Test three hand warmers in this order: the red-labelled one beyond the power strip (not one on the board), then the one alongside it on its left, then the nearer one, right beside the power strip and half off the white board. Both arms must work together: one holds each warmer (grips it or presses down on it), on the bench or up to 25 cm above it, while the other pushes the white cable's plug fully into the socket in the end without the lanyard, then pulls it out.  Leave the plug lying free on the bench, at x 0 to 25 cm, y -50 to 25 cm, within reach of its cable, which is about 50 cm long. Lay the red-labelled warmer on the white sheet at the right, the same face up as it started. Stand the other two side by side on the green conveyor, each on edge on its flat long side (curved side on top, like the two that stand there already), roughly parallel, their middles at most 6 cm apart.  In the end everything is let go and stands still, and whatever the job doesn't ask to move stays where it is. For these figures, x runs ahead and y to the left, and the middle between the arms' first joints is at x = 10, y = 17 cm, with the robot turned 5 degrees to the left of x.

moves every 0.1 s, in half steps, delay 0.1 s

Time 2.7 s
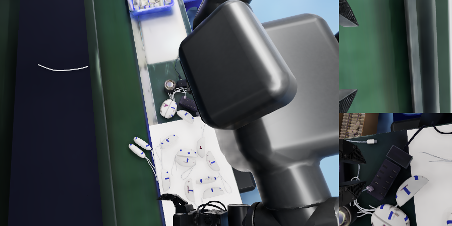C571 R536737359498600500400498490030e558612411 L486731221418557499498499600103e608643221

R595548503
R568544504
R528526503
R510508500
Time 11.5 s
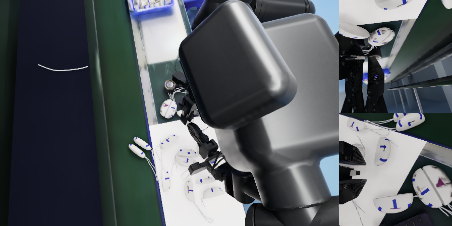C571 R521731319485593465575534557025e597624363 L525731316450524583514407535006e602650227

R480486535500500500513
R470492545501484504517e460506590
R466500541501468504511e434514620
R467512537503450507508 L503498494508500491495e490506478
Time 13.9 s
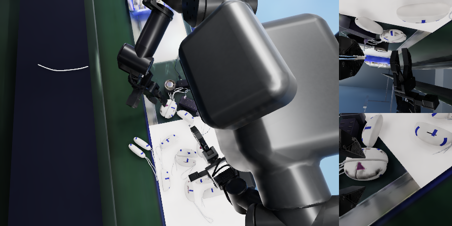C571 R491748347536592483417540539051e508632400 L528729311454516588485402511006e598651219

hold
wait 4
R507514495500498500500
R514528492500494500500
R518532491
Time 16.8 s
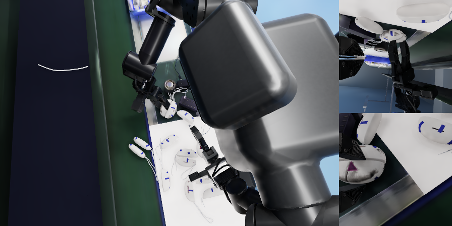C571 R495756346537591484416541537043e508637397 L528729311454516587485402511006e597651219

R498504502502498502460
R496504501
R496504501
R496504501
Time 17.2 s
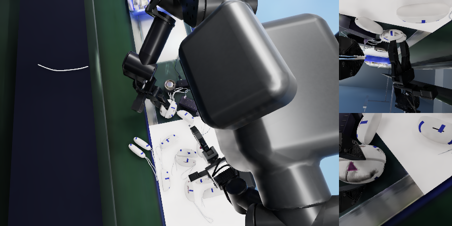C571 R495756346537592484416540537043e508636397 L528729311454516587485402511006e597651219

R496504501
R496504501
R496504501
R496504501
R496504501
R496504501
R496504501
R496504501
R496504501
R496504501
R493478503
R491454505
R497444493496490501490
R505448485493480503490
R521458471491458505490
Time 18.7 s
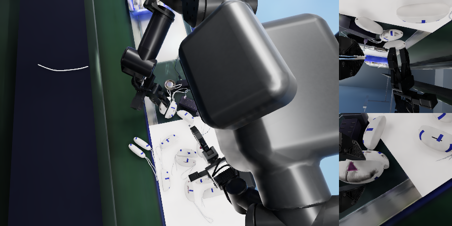C571 R495748346536592485414539532043e508633400 L528729311454516587485402511006e597651219

R531466461489440504490
R543470451487434504490
R541472452487434504490
R543472453487432504490
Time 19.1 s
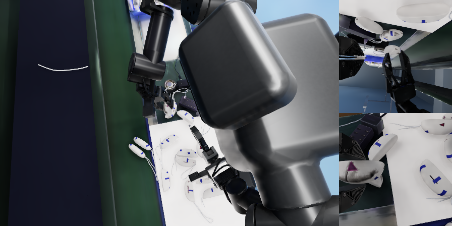C571 R501742339537593494407537492043e504630400 L528729311454516587485402511006e597651219

R541472450487432504490
R541472452485434503490
R536474458485436503490
R535472462492460501490
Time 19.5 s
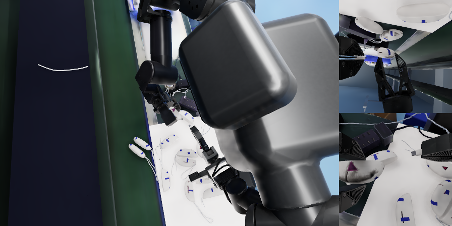C571 R508737331534594503421530447043e499630397 L528729311454516587485402511006e597651219

R534468459498484500490e497520483
R519480473e504516491
R513492484
R501498496
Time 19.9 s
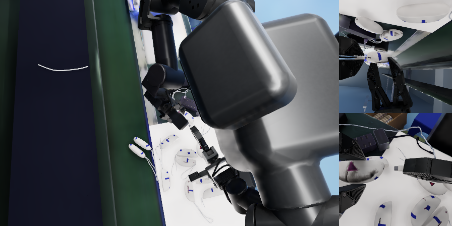C571 R513733326533594506428529437043e498632395 L528729311454516587485402511006e597651219

R501498496
R501498496
R501498496
R501498496
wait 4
L497502506495502507495
L494502511490502512495
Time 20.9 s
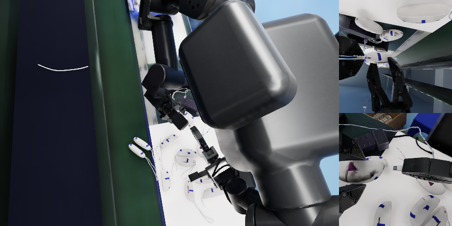C571 R513733325533594506428529437043e498632394 L528730311454517587486402512006e597651219

L491500517489504514495
L493498519492504513495
L489498516497502508495
L487498516
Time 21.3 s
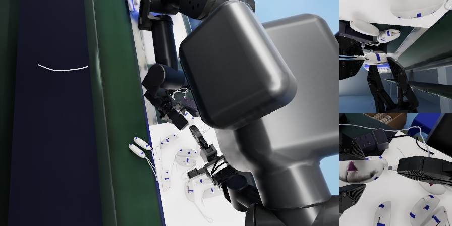C571 R513733325533594506428529437043e498632394 L527730313455519587495402519006e597652220

L489502514
L491502515
L492502513
L491502515
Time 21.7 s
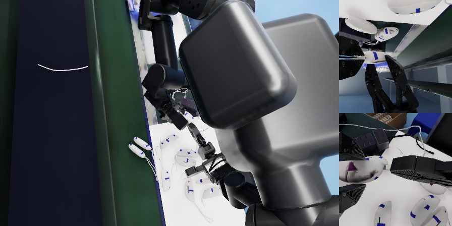C571 R513733325533594506428529437043e498632394 L525731316455518587495402518006e596653222

L494502511
L495500507e493504495
R503498496 L497498506e493502493
R503498494 L497496506
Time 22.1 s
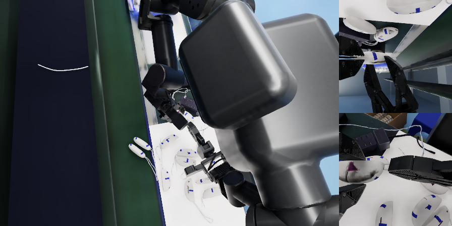C571 R513733326533594506428529437043e498632395 L524731317455519587495402519006e595654222

R503498494 L497496504
R503498494 L497498504
R503498494 L497498504
R503498494 L497498504
R503498494 L497496504
R503498494 L499496504
R503498494 L499498504
R503498494 L499498504
R503498494 L499496504
R503498494 L497496504
R503498494 L505496495
R503498494 L513494486
L518492481
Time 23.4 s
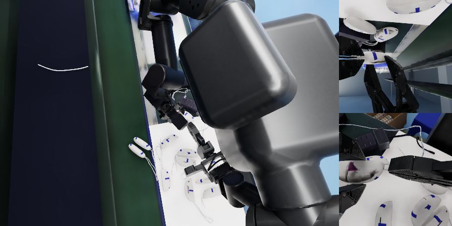C571 R513733325533594506428529437043e498632394 L525731316455519587495402519006e595653221

L518494477
R485504526 L520494477
R474506544 L520496477
R468506586506504501490 L513498484
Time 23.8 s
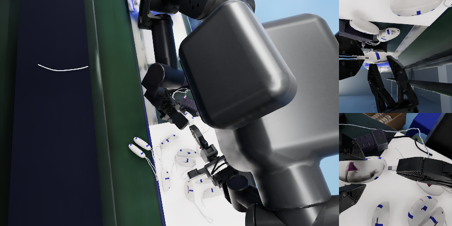C571 R513732326534594505429529436043e498631396 L528730312455518587496402518006e597652218

R468506612508504501490 L505500493
R470506633510504502490
R470504635510504502490
R470504637512504500490
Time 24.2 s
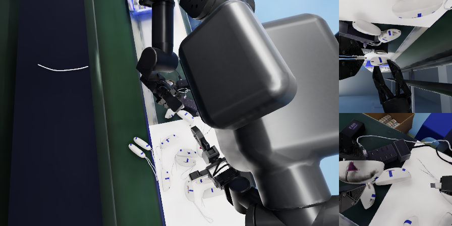C571 R509733347535594507429531437043e503619406 L529730311455519587495402519006e598651217

R470504635512504502490
R470504635510506502490
R473502637510506500490
R469504639510504502490
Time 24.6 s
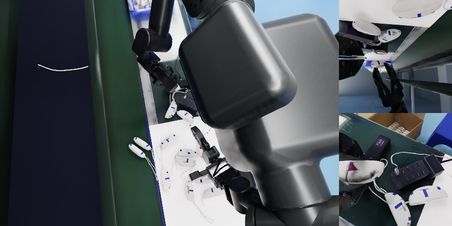C571 R504734372536593512428535440043e508608412 L529730311455519587495402519006e598651217

R470502637510504502490
R471502637512504500490
R471502637512504502490
R472502635510504502490
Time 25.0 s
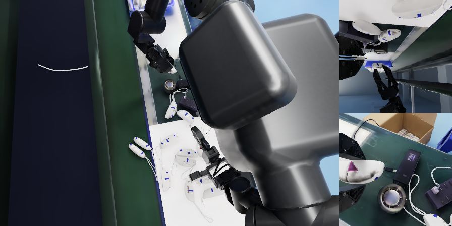C571 R500735397536592516428539443043e511602414 L529729311455519587495402518006e598651217

R473502637510504500490
R474514634512504502490
R478528626510504502490
R488546614510504500490
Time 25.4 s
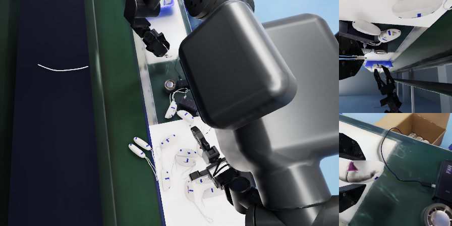C571 R495737422536591520426541446043e510604414 L529729311455519587495402518006e598651217

R491560610513504498490e481588468
R496568579509502497490e481600456
R507572554504506499490
R505554531
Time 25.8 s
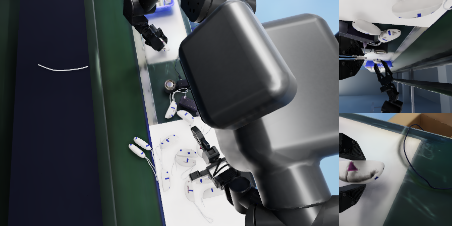C571 R493749439537590524426544449043e506619407 L529729311455519587495402518006e598651217

R499534516
R498514510
R501502508
R501500508
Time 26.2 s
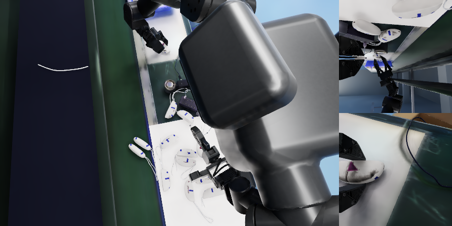C571 R493755441538589524426545450043e502629400 L529729311455519587495402518006e598651217

R501500508
R501500508
R501500508
R501500508
R501500508
R501500508
R501500508
R501500508
R501500508
R501500508
R501500508502500500514
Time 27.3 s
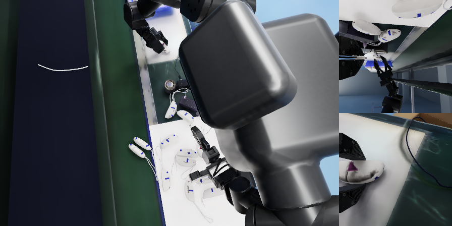C571 R493755441538589524426545450043e503629400 L529729311455519587495402518006e598651217

R501500508502500500513
R501500508502500500511
R501498508502500500505
R499498506
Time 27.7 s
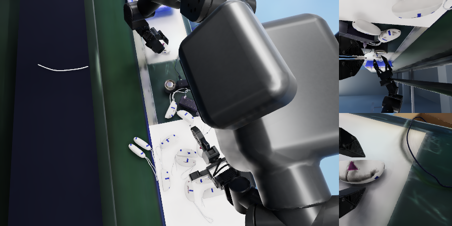C571 R493755441538589524426545450054e502629400 L529729311455519587495402518006e598651217

hold
hold
hold
R495478495
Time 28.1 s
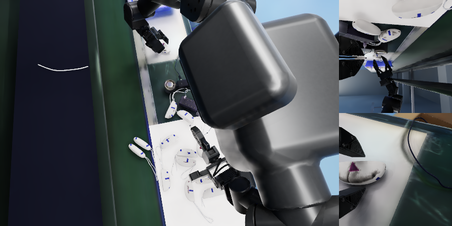C571 R493755442538589525426545450055e503628400 L529729311455519587495402518006e598651217

R487456492
R490432476497506504500
R496422457497512508500
R515428427494518511496
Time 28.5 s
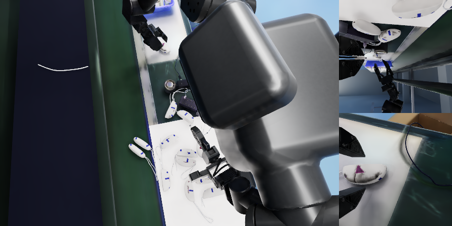C571 R491746439537590523423544453055e506617408 L529729311455519587495402518006e598651217

R528442401491526515500
R531466384491528517500
R525482383495528517500
R527494373495530515500
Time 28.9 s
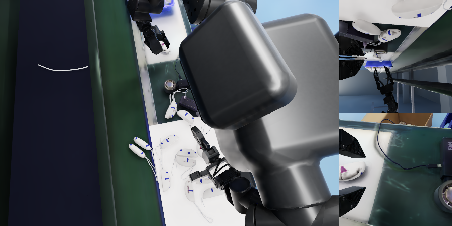C571 R494736419528595513410531468052e513599416 L529729311455519587495402518006e598651217

R525496368495530517500
R524498366495528517500
R525498368495530515500
R522498366495530517500
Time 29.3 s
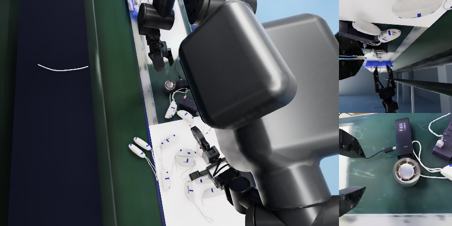C571 R497736394517598506402517490052e515596416 L529729311455519587495402518006e598651217

R521498361495528517500
R519502361495528517500
R515508360495528519500
R512518364497528518500
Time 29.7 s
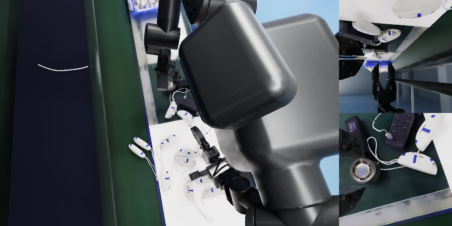C571 R500737369503600502401503513052e513607413 L529729311455519587495402518006e598651217

R516528367501528516500e515638448
R512534376501528516500e539644438
R527536385500530512500
R519526426501520506500
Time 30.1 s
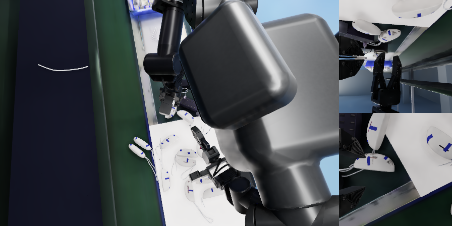C571 R502742344490599504406489532052e514630404 L529729311455519587495402518006e598651217

R512516453499512504500
R502508486502506502500
R505504495
hold
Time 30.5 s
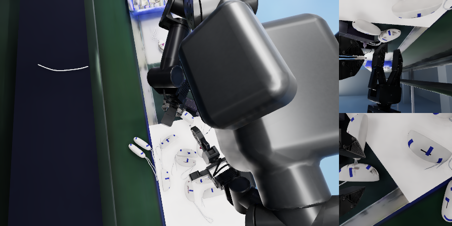C571 R504745336487599505409486539052e519641397 L529729311455519587495402518006e598651217

hold
hold
R498520502
R495542503
R497546504
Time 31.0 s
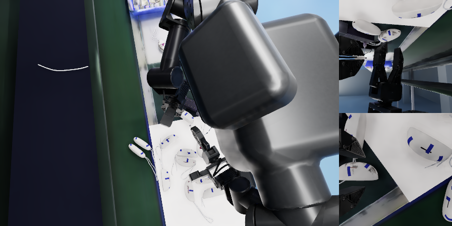C571 R503747336487599505409486540052e519642396 L529729311455519587495402518006e598651217

R497542504
R498538502
R498534502
R500520500500500500460
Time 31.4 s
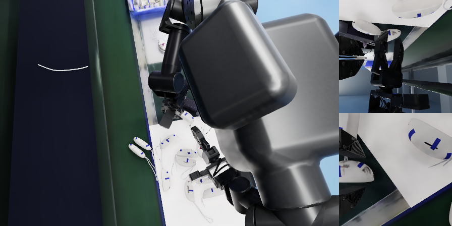C571 R502756337487599506409486540052e518643394 L529729311455519587495402518006e598651217

R500506500500500500460
R500500498500500500460
R500500500500500500460
R500500500500500500460
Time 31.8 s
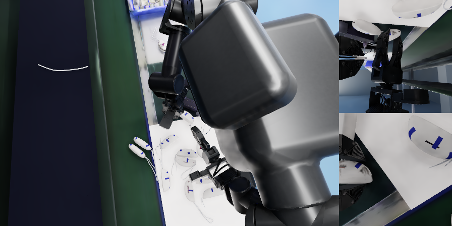C571 R502757337487599506409486540040e518644393 L529729311455519587495402518006e598651217

R500500500500500500460
R482498507
R465496516
R451496524
R453496522
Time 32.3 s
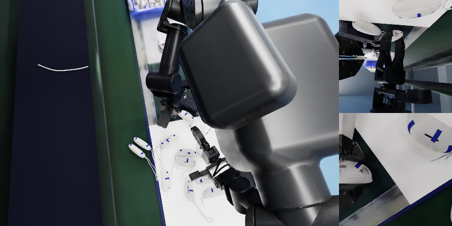C571 R499757338488599505409487540040e516643394 L529729311455519587495402518006e598651217

R471496513
R489498506
R500500502500498500518
R502500502500498500518
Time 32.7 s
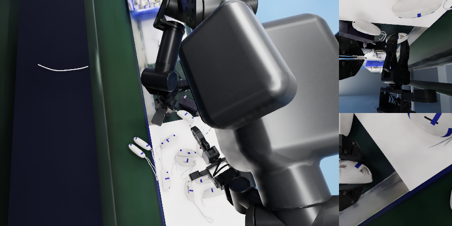C571 R494757340487599505409486540040e514641395 L529729311455519587495402518006e598651217

R499500504500500500516
R500500500500500500507
hold
hold
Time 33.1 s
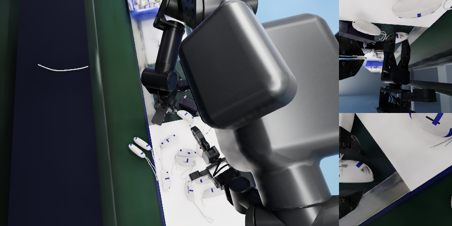C571 R494757340487599506409486539057e514641395 L529729311455519587495402518006e598651217

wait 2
R502486500500500502500
R506472501501500504500
R516472513511500520500
R523480518516500535500
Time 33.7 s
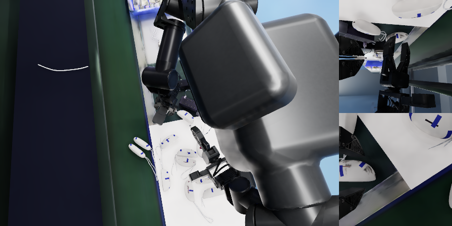C571 R493753341482598508410480539057e516641396 L529729311455519587495402518006e598651217

R543490512511500528500
R537494509509500520500
R521498506505500509500
R514502499
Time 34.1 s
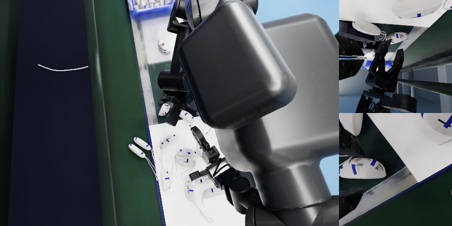C571 R497750344463591516416460536057e524643396 L529729311455519587495402518006e598651217

hold
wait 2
R498514502500502500494
R489528502500502500494
R487534504502500500495
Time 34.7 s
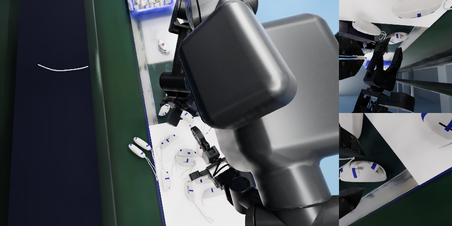C571 R498752344463592516416460537054e525644395 L529729311455519587495402518006e598651217

R485534505
R491522503500500500460
R496508501500500500460
R498500498500500500460
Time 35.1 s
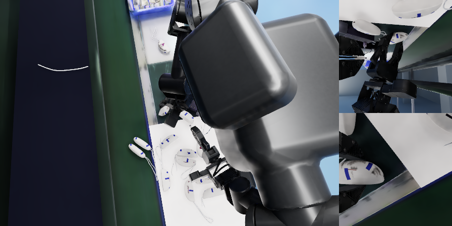C571 R496757345463591516416459537044e524645393 L529729311455519587495402518006e598651217

R498500498500500500460
R498500500500500500460
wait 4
R505476497
R514454492
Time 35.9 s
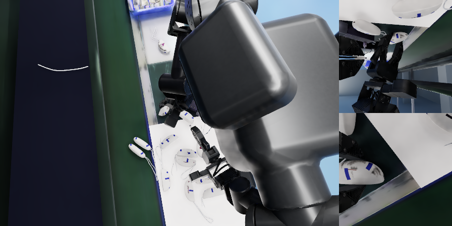C571 R496756345463591517416459537044e524645394 L529729311455519587495402518006e598651217

R521446487498490500490
R527450486496478499490
R533458484492456501490
R538466478490438500490
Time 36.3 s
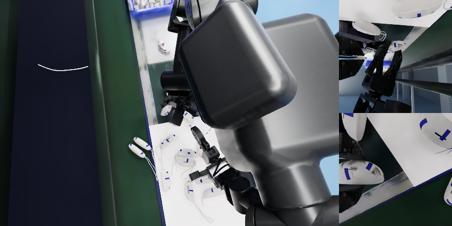C571 R499747341461591510413460528044e523640398 L529729311455519587495402518006e598651217

R544470479490432498490
R545470477490434500490
R544470481492434501490
R546472482492434499490
